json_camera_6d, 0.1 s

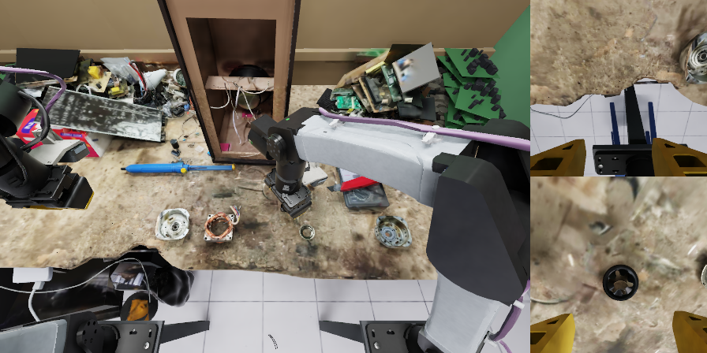R 53 61 554, 2 55 84, 54 70 -47, 57. L -364 51 412, 0 54 84, 100 -1 0, 37. Camera 556, 0 -53 -85
{"right": {"position": [0.053, 0.061, 0.554], "rotation": [0.839, -0.466, 0.282, 0.544, 0.695, -0.470], "gripper": 0.057}, "left": {"position": [-0.364, 0.051, 0.412], "rotation": [-0.004, -0.845, 0.535, 1.000, -0.005, -0.001], "gripper": 0.037}}

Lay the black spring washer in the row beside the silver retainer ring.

{"right": {"position": [0.053, 0.072, 0.572], "rotation": [0.835, -0.470, 0.287, 0.550, 0.698, -0.459], "gripper": 0.056}, "left": {"position": [-0.364, 0.051, 0.412], "rotation": [-0.004, -0.845, 0.535, 1.000, -0.006, -0.002], "gripper": 0.037}}
